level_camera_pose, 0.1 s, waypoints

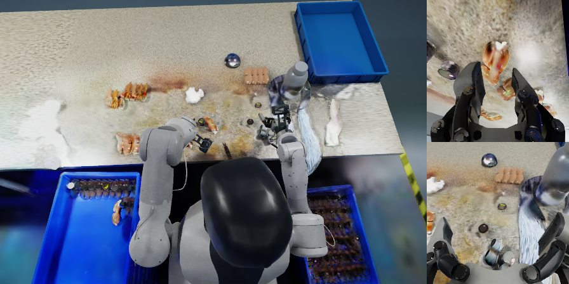R 266 995 607, -18 24 95, 98 3 18, 126. L -144 1145 517, -4 98 21, -47 17 -86, 38. Camera 1202, -1 91 41, 100 1 0
R567749402482524595598503518126 L464786379496598521453517414038

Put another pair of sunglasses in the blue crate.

L472786385497597523443517420038
